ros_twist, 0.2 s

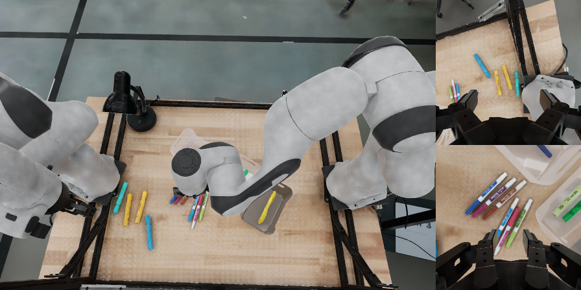R -68 96 134, 4 -1 -100, 22 -98 2, 36. L -173 383 351, -1 0 -100, 28 96 0, 85. Camera -305 37 1043, 42 -1 -91, 2 -100 2

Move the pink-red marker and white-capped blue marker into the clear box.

right_twist: {linear: {x: -0.213, y: 0.048, z: -0.094}, angular: {x: 0.07, y: 0.03, z: -1.09}}
right_gripper: {position: 0.036}
left_twist: {linear: {x: 0.000, y: 0.000, z: 0.000}, angular: {x: 0.00, y: 0.00, z: 0.00}}
left_gripper: {position: 0.085}
